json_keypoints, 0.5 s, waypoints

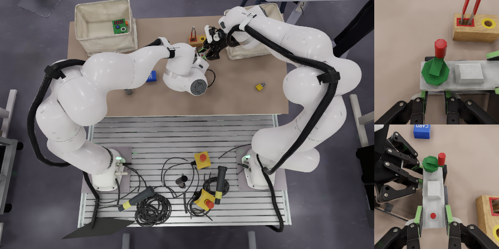R 517 -101 78, -13 69 -71, 98 19 0, 39. L 483 -20 38, 70 13 -71, 19 -98 0, 25. Camera -141 -26 1069, 28 0 -96, -1 -100 -1
{"right": {"points": [532.4, -184.7, 163.4, 487.7, -106.8, 78.5, 545.4, -95.9, 78.4]}, "left": {"points": [399.4, -35.6, 122.8, 487.2, -41.6, 38.2, 478.7, 2.1, 38.0]}}

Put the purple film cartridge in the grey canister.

{"right": {"points": [532.3, -184.7, 163.4, 506.7, -103.3, 78.5, 526.4, -99.5, 78.5]}, "left": {"points": [366.6, -39.5, 130.6, 452.0, -33.4, 46.0, 448.2, -13.8, 45.9]}}
